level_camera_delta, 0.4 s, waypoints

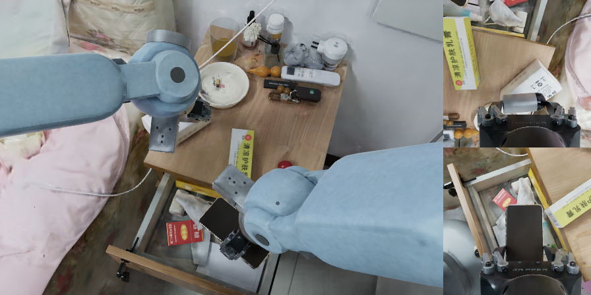R 46 727 189, -12 98 15, 64 -4 76, 69. L -71 670 419, -1 91 40, -99 -6 11, 76. Camera 791, 1 89 46, 100 -2 0

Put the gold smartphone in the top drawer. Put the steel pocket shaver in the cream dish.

R494605502498503499459 L570531619502498498460
